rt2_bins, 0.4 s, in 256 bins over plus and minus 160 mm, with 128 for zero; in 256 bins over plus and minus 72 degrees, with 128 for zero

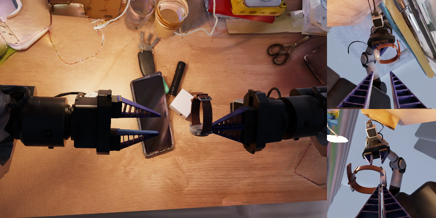R 268 -38 218, -7 99 8, -89 -3 -45, 5. L 277 74 221, -1 -100 0, 80 -1 60, 36. Camera 173 187 871, 19 -19 -96, -4 -98 19

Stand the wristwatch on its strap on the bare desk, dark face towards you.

0 107 71 91 73 144 124 255 133 178 121 175 80 124 120
